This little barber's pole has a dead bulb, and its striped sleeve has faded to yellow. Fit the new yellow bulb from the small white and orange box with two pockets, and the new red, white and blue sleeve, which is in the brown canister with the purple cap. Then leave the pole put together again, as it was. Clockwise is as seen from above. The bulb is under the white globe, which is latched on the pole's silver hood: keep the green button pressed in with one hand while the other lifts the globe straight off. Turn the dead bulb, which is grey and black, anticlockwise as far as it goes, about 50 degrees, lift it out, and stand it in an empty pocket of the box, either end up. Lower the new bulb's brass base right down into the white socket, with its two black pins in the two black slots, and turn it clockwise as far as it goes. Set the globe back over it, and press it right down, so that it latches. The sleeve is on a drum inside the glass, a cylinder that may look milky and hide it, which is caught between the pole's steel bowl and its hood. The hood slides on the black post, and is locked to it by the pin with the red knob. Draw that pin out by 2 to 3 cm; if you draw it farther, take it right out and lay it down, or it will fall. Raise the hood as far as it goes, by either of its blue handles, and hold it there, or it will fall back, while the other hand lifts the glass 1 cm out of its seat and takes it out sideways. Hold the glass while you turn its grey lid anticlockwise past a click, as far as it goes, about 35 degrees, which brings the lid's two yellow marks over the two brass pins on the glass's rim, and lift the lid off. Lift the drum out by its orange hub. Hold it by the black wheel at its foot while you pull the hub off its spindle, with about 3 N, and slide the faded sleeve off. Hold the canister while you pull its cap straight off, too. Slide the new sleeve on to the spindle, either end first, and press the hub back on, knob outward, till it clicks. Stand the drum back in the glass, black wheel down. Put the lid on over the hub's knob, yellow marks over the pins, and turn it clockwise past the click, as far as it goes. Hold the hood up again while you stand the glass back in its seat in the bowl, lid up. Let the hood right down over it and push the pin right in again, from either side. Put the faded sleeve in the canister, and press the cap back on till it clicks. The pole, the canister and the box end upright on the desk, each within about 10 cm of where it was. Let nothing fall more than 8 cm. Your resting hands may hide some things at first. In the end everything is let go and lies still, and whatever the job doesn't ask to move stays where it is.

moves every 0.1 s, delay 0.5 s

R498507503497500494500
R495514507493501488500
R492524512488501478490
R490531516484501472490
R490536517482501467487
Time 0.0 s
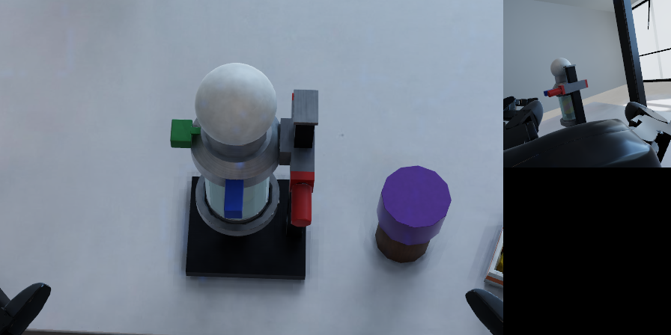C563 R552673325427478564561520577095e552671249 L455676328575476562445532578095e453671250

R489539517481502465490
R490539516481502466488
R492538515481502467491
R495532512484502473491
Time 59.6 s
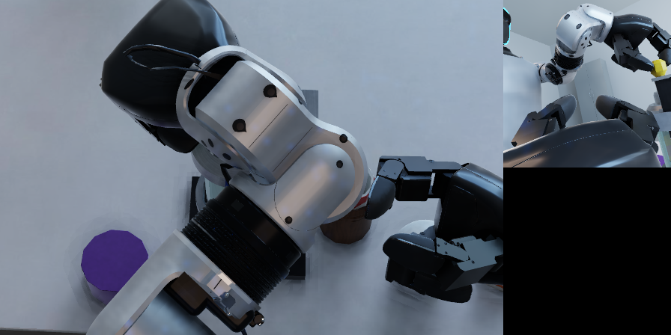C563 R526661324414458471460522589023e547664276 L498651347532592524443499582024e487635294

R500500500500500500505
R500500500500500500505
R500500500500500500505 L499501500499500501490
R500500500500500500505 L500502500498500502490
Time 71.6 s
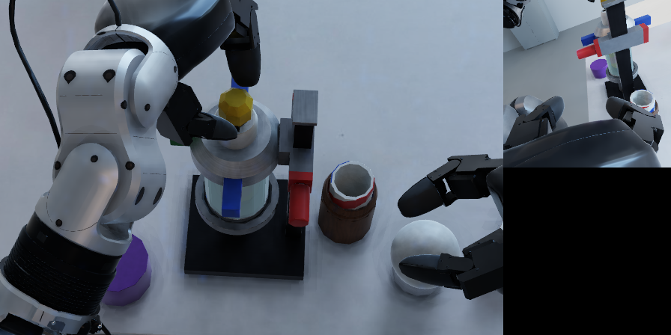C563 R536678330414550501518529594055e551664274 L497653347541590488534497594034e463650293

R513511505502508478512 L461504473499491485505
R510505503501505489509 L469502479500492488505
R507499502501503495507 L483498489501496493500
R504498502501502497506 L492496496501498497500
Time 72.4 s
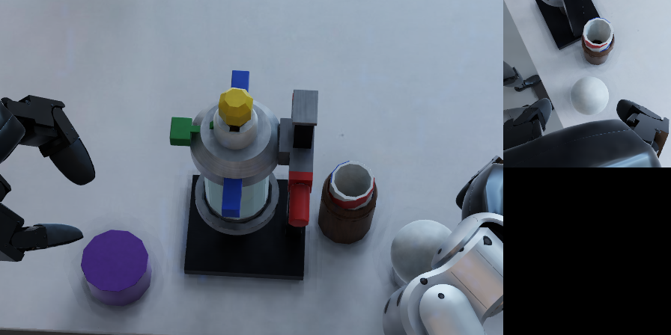C563 R544690334465592517550503586078e547664276 L468660328571570490511503599036e449663276

R501500500500501500505 L499498501
hold
hold
hold
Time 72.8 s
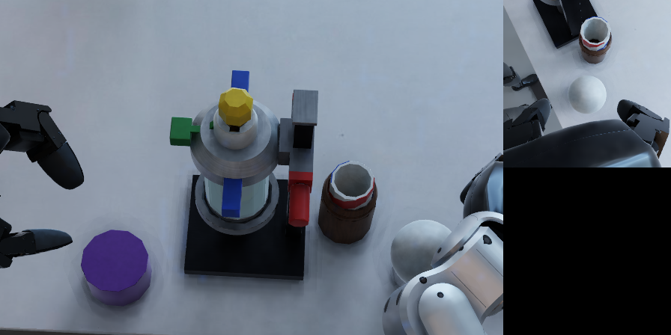C563 R544690335467593518551501586079e546664276 L468660328571569490511503599036e448663276

hold
R497508501
R495515502
R492522503
R493525502
R494525502
R494523501
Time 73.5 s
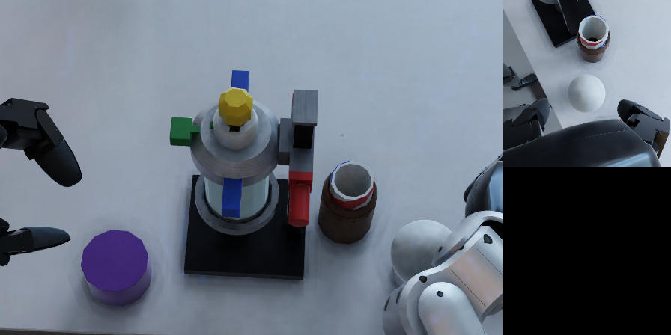C563 R545690335468593519552501585079e545664276 L468659328571570491510503599036e448663276

R496515500
R497506501
R498501501501499500460
R498501500501499500460
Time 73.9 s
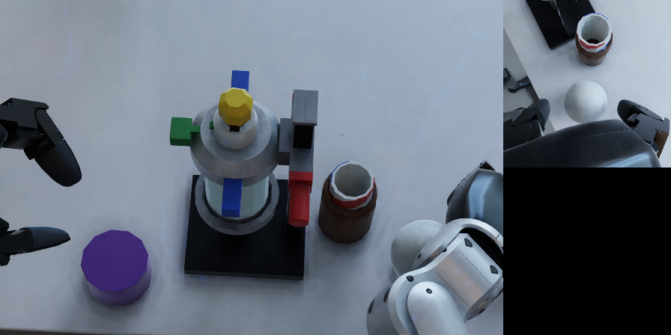C563 R542697336468593519552501585079e541665276 L468659328571570491510503599036e448663276

R497500500500499500460
R497501499500499501460
R498501499500499501460
R498501500500499501460
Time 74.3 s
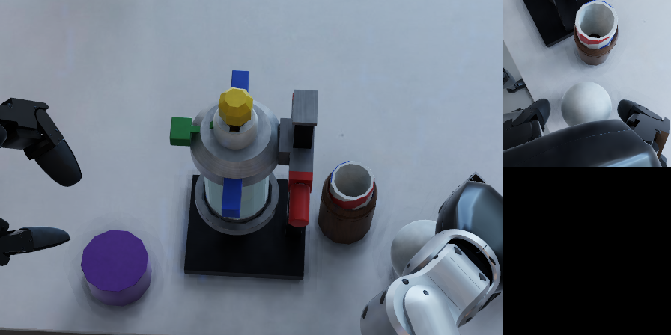C563 R542701336468593518552501585073e540665276 L468659328571570491510502599036e448663276

R498501500
hold
hold
hold
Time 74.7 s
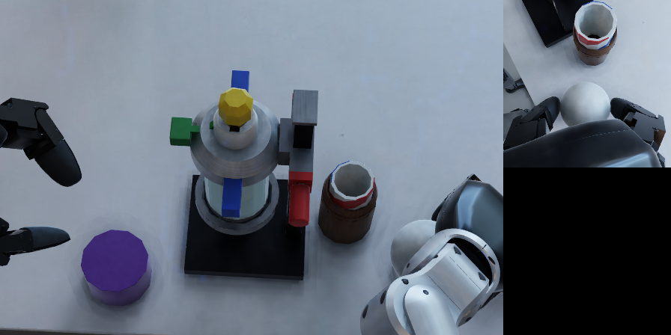C563 R541701337468593519552500585059e540665276 L468659328571570491510502599036e448663276

R500488499
R500476499
R497458498501497499490
R492448499502493498490
R483438497503487498490
R478435494503483499490
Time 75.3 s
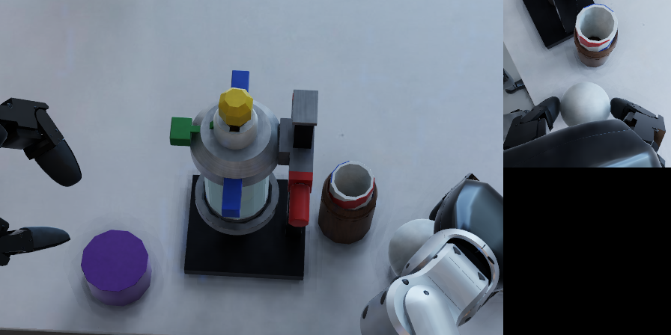C563 R541701336466592518551502586059e541665276 L468659328571570491510502599036e448663276

R475434492503481499490
R473435491502481500490
R475436490502482500490e506467522
R477436490502482501490e500468519
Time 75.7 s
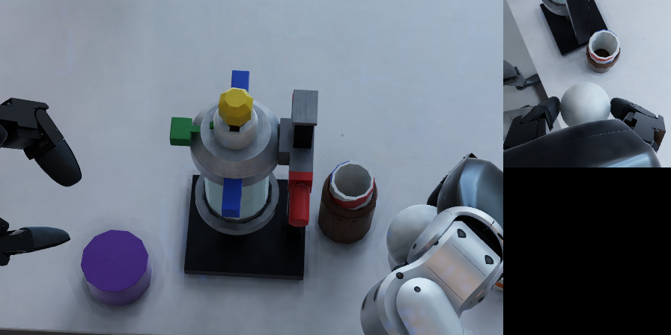C563 R538685335465593513543503590059e546661280 L468659328571570491510502599036e448663276

R477435493502482500490
R477432496503482500490
R469447507501479501490
R461463517499477501490
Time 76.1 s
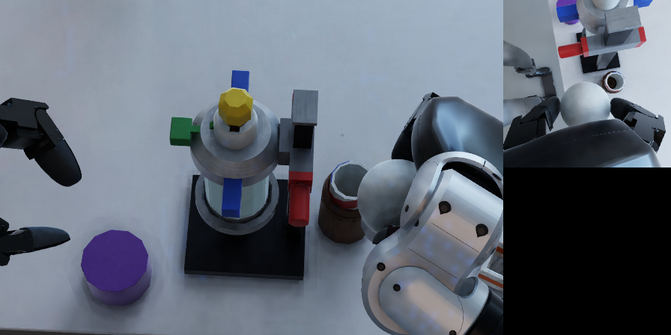C563 R528662333463593505519502598059e552649288 L468659328571570491510502599036e448663276

R458486532499479502490
R462500541501482502490
R470509537500486503490
R479507532501491503490
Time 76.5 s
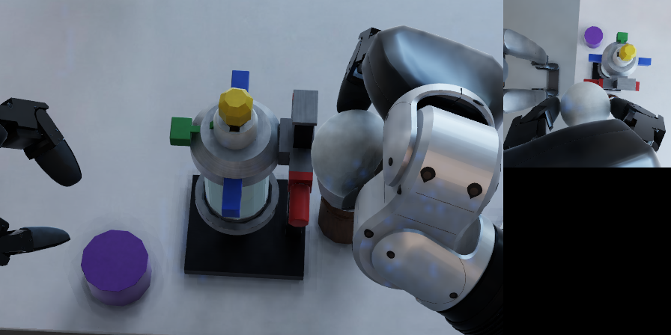C563 R519640332465594499494499600059e548638295 L468659328571570491510502599036e448663276

R490501519502496502490
R497496510
R501493505
R500491503502501502490
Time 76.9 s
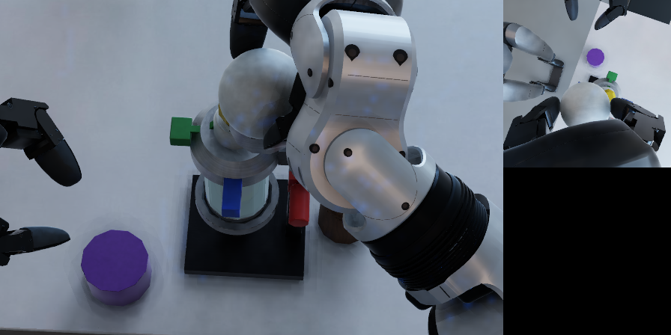C563 R502641343466593486467502594059e538633298 L468659328571570491510502599036e448663276

R500491503502500502490
R500491503502501502490
R500494502
R500496501
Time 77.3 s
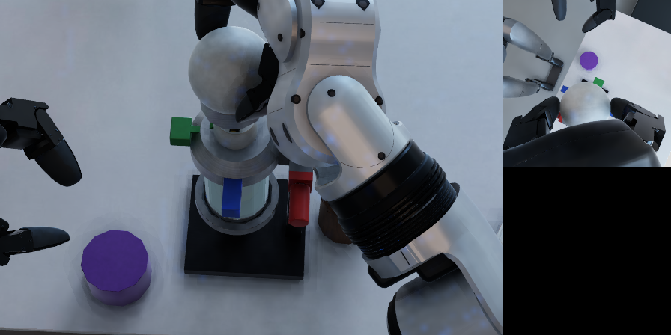C563 R500643347467593484463503593059e533632298 L468659328571570491510502599036e448663276

R500498501
hold
hold
hold
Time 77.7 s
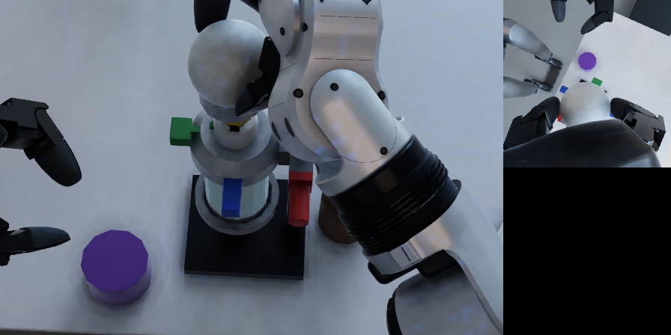C563 R500641348465593485463501593059e533631298 L468659328571570491510502599036e448663276

hold
R501508500
R501516500
R501521499500499499490
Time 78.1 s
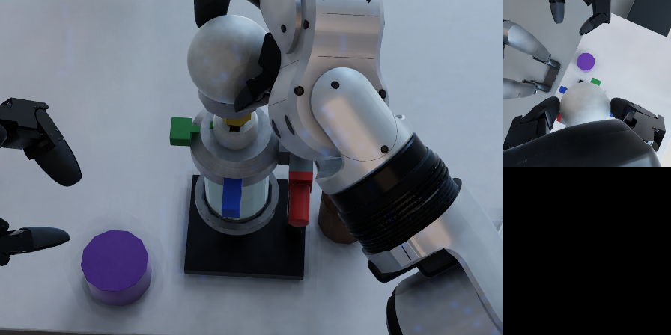C563 R500641348465593486464500593059e533631298 L468659328571570491510502599036e448663276

R500520499
R499512499
R499506499
R499502499
R499502499
R500502499
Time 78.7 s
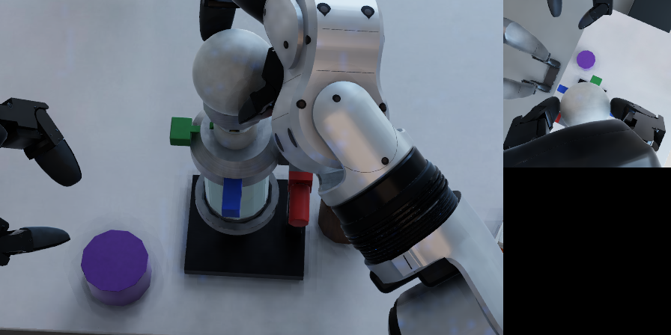C563 R501647348465593486465501593059e533634298 L468659328571570491510502599036e448663276

R499502499
R500502499
hold
hold
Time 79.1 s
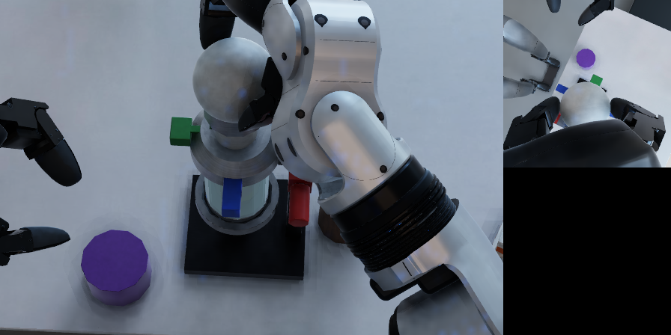C563 R500648348465593486464501593059e534635297 L468659328571570491510502599036e448663276

R500501500
R501502500499500499490
R501505500
R500508500
R500508500
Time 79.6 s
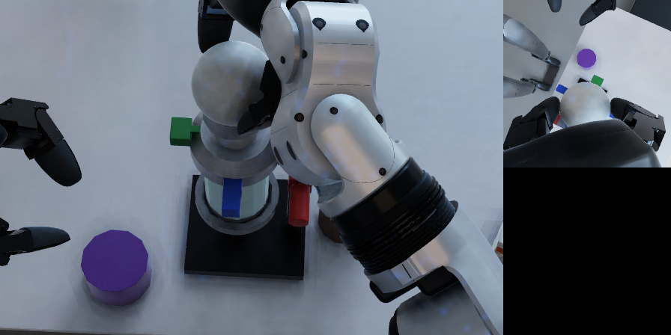C563 R500648348466593486463501593059e534636297 L468659328571570491510502599036e448663276

R500509500
R500509500
R499508500
R499508499
R499509499
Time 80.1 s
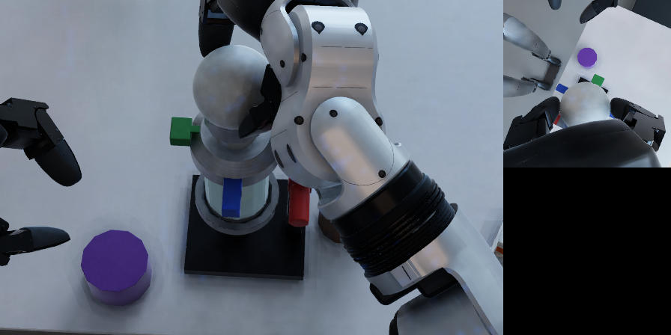C563 R500650348466593485463501593059e534637297 L468659328571570491510502599036e448663276

R499509499
R500509499
R500510499
R500509499
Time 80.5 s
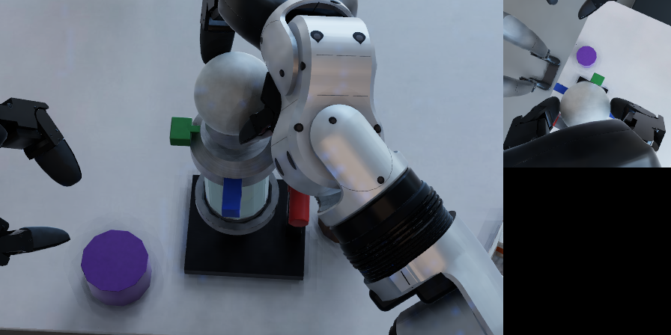C563 R501652348466593486464501593059e534638297 L468659328571570491510502599036e448663276

R500506499
R500505499
R500505499
R500505499
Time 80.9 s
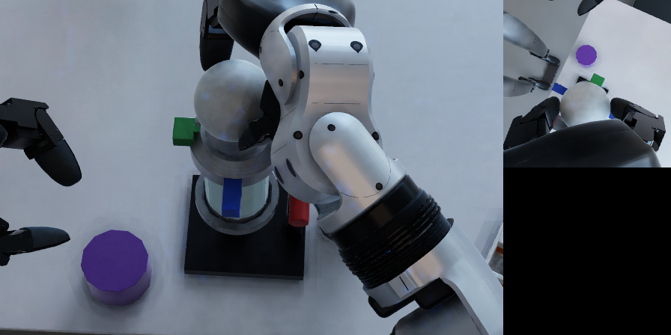C563 R500655348466593486463501593059e534639296 L468659328571570491510502599036e448663276

R500505499
R500500500500500500490
hold
hold
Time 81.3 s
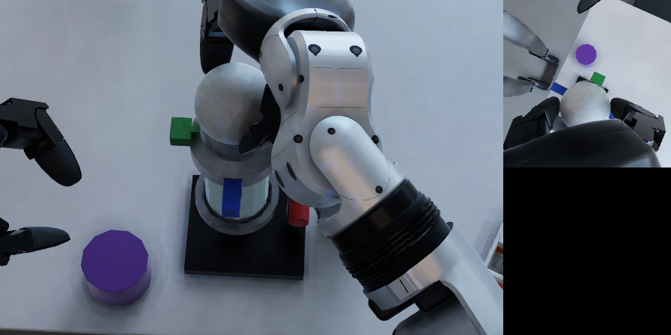C563 R500655348466593487463500593059e534640296 L468659328571570491510502599036e448663276

hold
R500498500
R500496500
R500494500
R500492500
R500492500
R500493500
R500500500
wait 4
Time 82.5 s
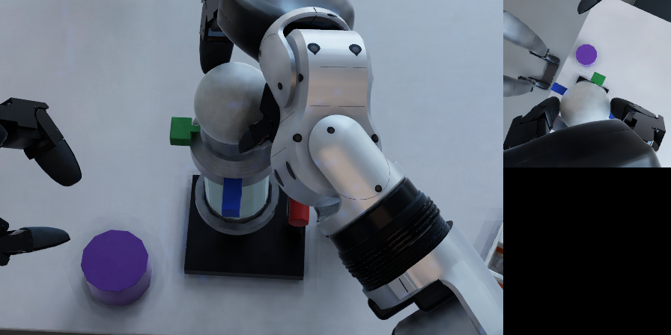C563 R500655348467593486463501593059e534640296 L468659328571570491510502599036e448663276

L506506506501498495511
L511512513501495489511
L519523522501492481521
L524530529500489476519
R500499500499500500514 L526534531500488473527
R500499500499500500506 L526534532501488474523
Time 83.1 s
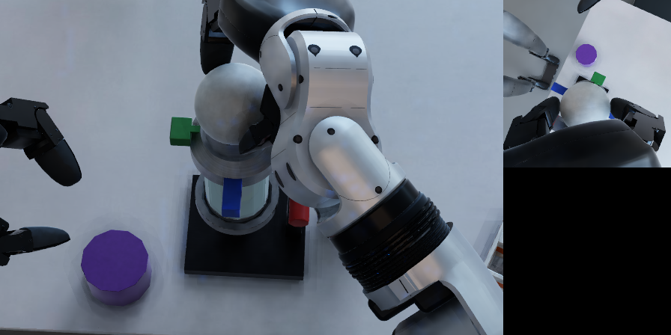C563 R500655348467593486463501593059e534640296 L468659329572569492510501600037e450664276

R500499500499500500525 L523526526502491479523
R500499500500500500523 L519519520502494483518
R502492501500500500522 L512510510501497490513
R504485502500500500516 L508504504501500495510
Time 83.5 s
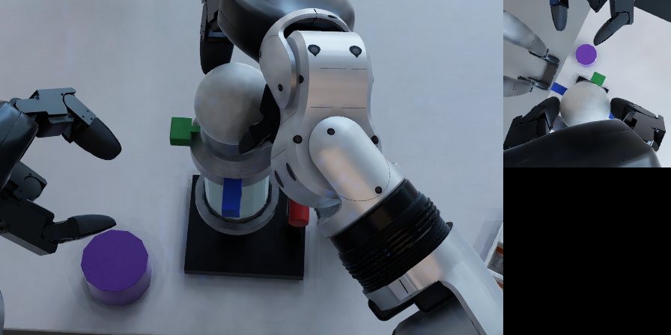C563 R500655348467593486463500593059e534640296 L477668338588547502497500600053e459666275

R509469503501500500511 L505499501501501499508
R514459503501500500508 L506498500501502499506
R522473494513495506496 L505498500501502500505
R527494484525490512500 L505498500501502500505
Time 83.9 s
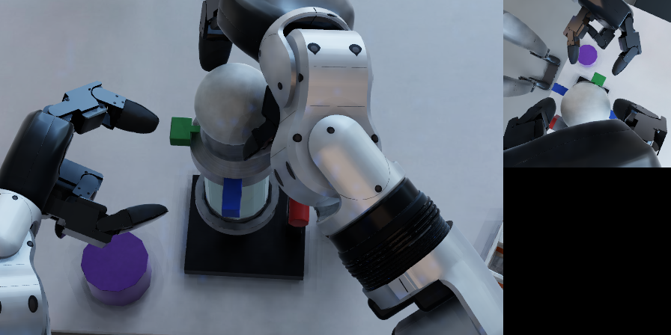C563 R500655348467593486463501593072e534638297 L483677345596527512487502599069e465666276

R527505476535486516490 L504498500500501500505
R521499474541484518491 L503499500500501500505
R517503476541484518485 L503499500500501500505
R513507479541485518488 L502499500500501500505
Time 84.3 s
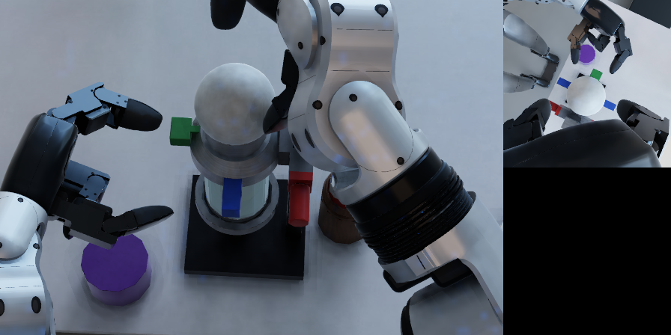C563 R505644348466593489462497593078e539638295 L483677346596526513486501599071e466666276

R508513481541485518483 L501500500500500500505
R506520482541485518488 L501500499500500500505
R505527483538485517484
R504533482536485516488
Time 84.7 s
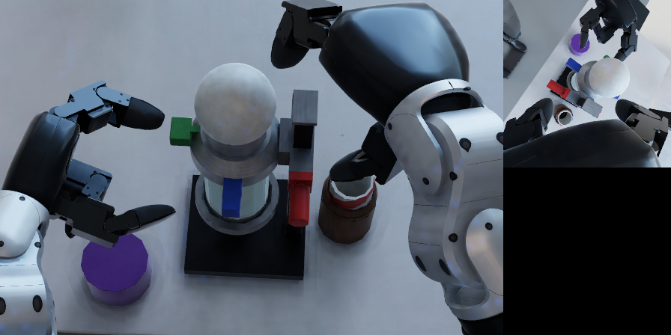C563 R516651340449584520454454576069e553655283 L483676346596526512487501599072e466666277

R503533483527488512488
R503531485520490509492
R502518490511494506495
R501512494503497503500
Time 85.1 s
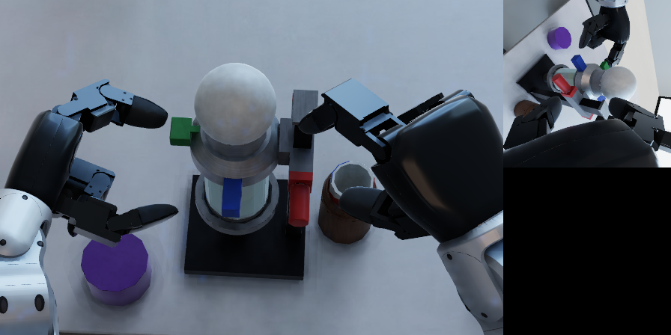C563 R519657335430554546459416535052e559663269 L484676346596526512487501599072e466666277

R501506496
R501502498
R501502499
R501502499
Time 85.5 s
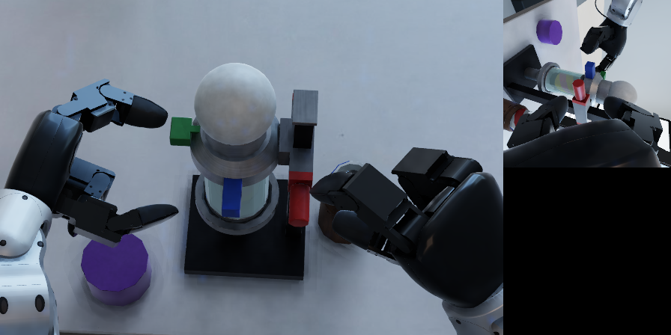C563 R519666331419531550465406503042e558663270 L484676346596526512487501599072e466666277

R501502499
R501502499
hold
hold
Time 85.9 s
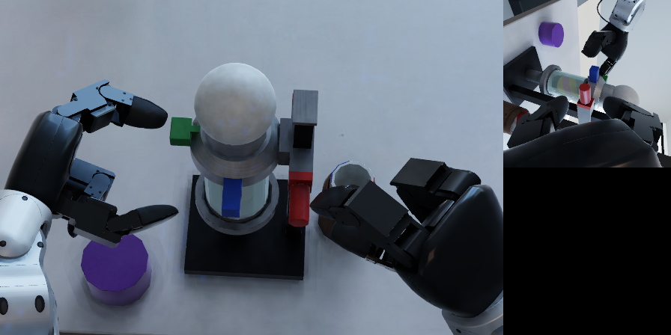C563 R519667330418531549466406502041e558663270 L484676346596526512487501599072e466666276

hold
hold
R493502503
R487504507
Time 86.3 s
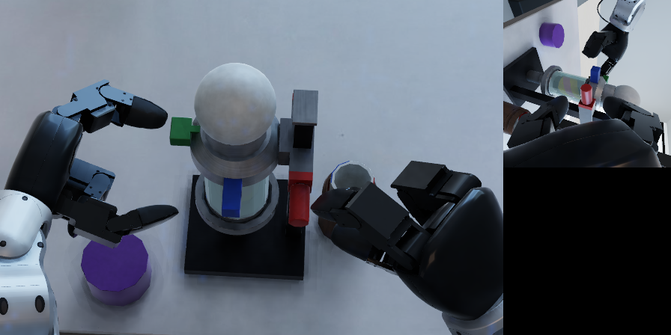C563 R519667330418530549467406503041e558663270 L484676346596526512487501599072e466666276

R483506509
R484507509
R490505506
R496503503
R499501501501500498467
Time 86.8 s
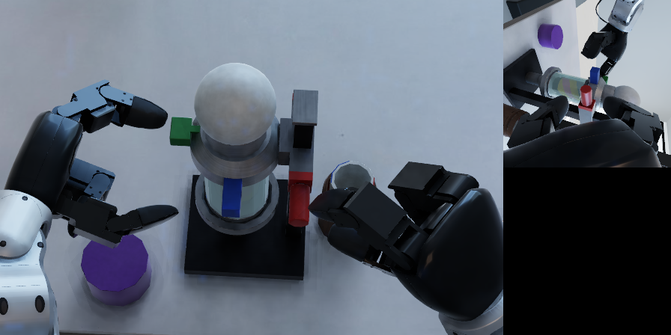C563 R517668331418529549469405503041e557663271 L484676346596526512487501599072e466666276

R499499501501499498467
R499499501501499498477
R499499501501500499491
hold
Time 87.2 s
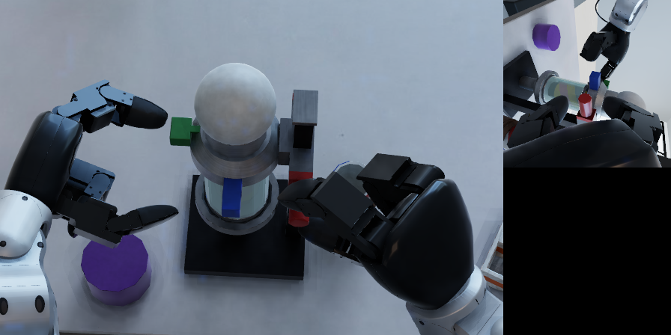C563 R513669333418530549468405504041e553663274 L484676346596526512487501599072e466666276

hold
hold
hold
hold
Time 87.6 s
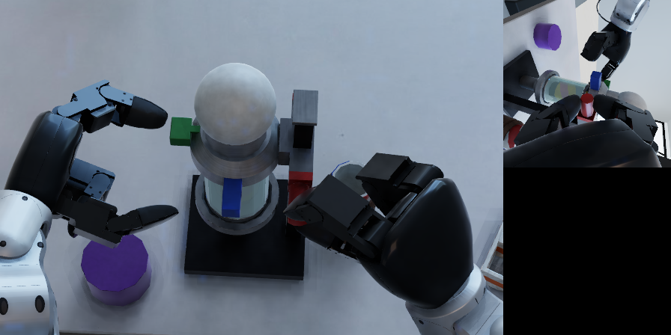C563 R513669333418530549467406503014e553663274 L484676346596526512487501599072e466666276

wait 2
R500499498
R502499496
R501499491
R501499488
R501498486
R501498486
R501498491
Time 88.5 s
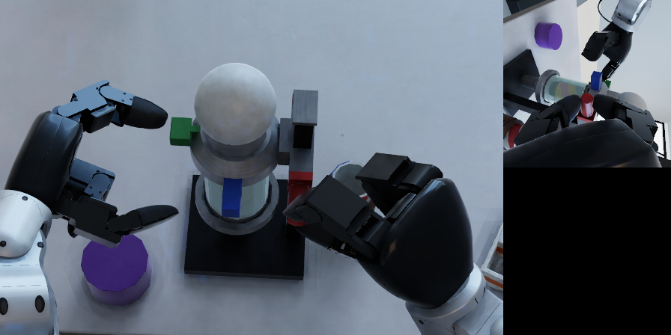C563 R513669333419531549466406503014e554664273 L484676346596526512487501599072e466666276

R502498496
R502499499
R502499498
R502499499
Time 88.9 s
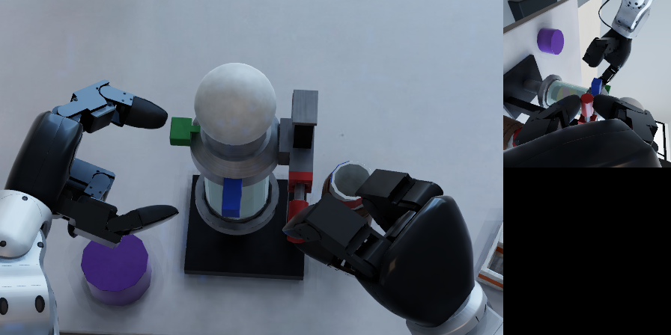C563 R513669328419531549466406503014e555665269 L484676346596526512487501599072e466666276

R502499499
R502499499
hold
hold
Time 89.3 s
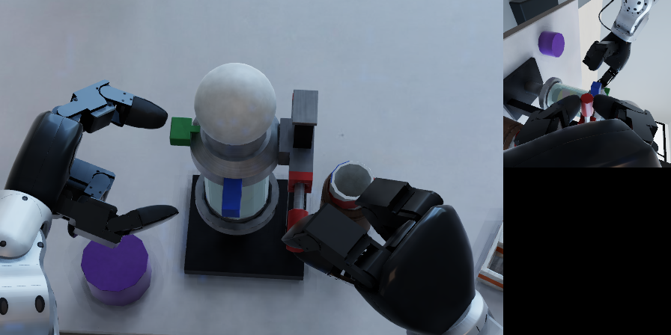C563 R513669328419532549465406503014e555666268 L484676346596526512487501599072e466666276

hold
hold
hold
hold
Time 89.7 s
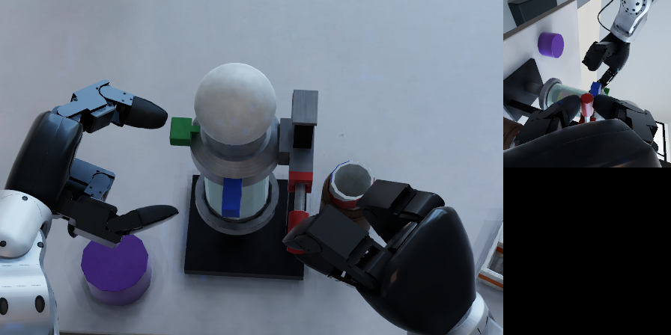C563 R513669327418531549466406503014e555666268 L484676346596526512487501599072e466666276

R500500500500500500514
R500500500500500500505 L500501500
R500500500500499499513
R499502499500499499513
R498502499500499499523
R498501500499499499521
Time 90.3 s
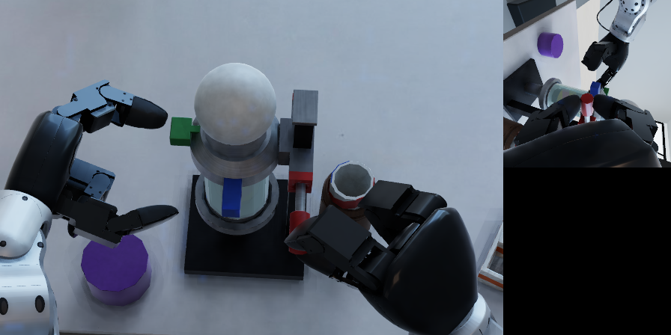C563 R513669327418530549467406503014e556666268 L484676346596526512487501599072e466666276

R498502500499500499517
R499501500499500499512
R499500500500500500509
R499500499500500500507
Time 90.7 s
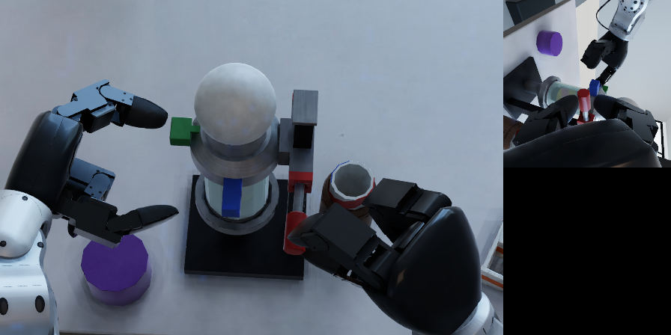C563 R514669327418529550467406502022e556665268 L484676346596526512487501599072e466666276

R500500500500500500506
R500499500500500501505
R500500500500500500505
R509497495500500500505
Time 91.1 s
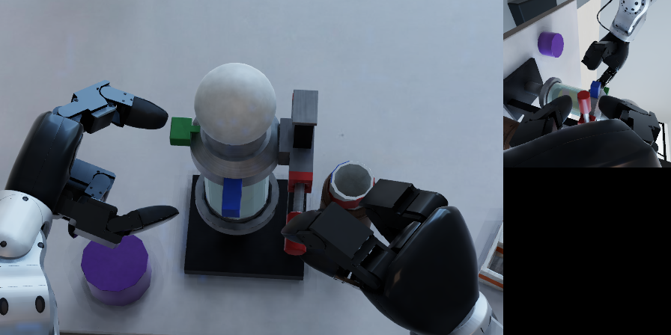C563 R514669327418531549466406503033e556666267 L484676346596526512487501599072e466666276

R518494490500500500505
R524493486493498506507
R524494486486496512507
R517501490476493520510
R512508494470491524509
R509514496465491526512
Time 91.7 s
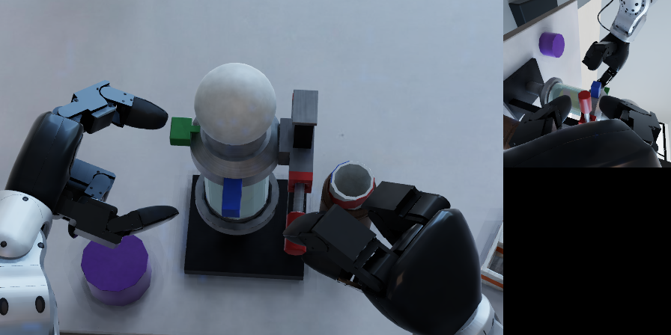C563 R516669325419532549466406504034e557665266 L484676346596526512487501599072e466666276

R507515495464490527510
R507514495464491528512
R506513496465491528510
R505513497465491527512
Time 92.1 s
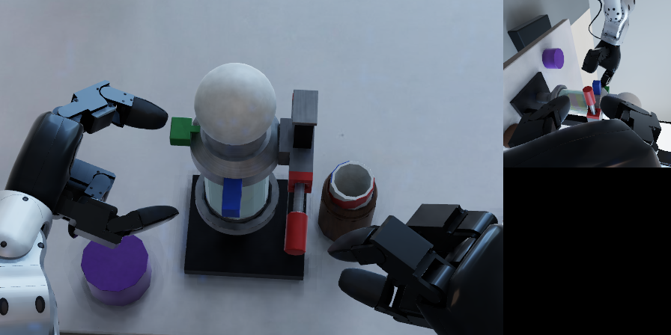C563 R522670322410525536483405525037e560665263 L484676346596526512487501599072e466666276

R504512497465491527510
R495519497465492526512
R486525495465491526510
R467521497467491524511
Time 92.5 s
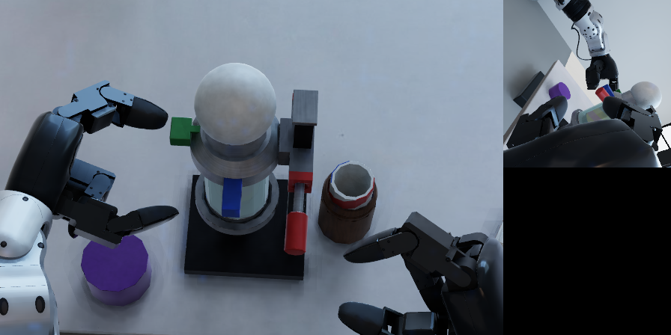C563 R523675320402505517507422563044e558666264 L484676346596526512487501599072e466666276

R455516499468492521510
R447501504473491518510
R450489510477492515509
R462485514486495509508
